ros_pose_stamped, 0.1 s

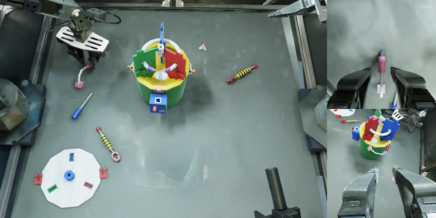R 139 -219 309, -9 84 -53, 91 28 30, 22. L 171 258 31, -5 1 -100, -33 -94 1, 35. Camera -374 3 836, 44 2 -90, 3 -100 -1
right_pose: {position: {x: 0.1387, y: -0.2191, z: 0.3093}, orientation: {x: -0.460, y: -0.744, z: -0.384, w: 0.295}}
right_gripper: {position: 0.0217}
left_pose: {position: {x: 0.1712, y: 0.2579, z: 0.0305}, orientation: {x: -0.985, y: 0.169, z: 0.023, w: 0.000}}
left_gripper: {position: 0.0348}

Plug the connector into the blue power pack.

right_pose: {position: {x: 0.1386, y: -0.2191, z: 0.3093}, orientation: {x: -0.460, y: -0.744, z: -0.384, w: 0.296}}
right_gripper: {position: 0.0215}
left_pose: {position: {x: 0.1705, y: 0.2576, z: 0.0283}, orientation: {x: -0.985, y: 0.172, z: 0.027, w: 0.002}}
left_gripper: {position: 0.0360}
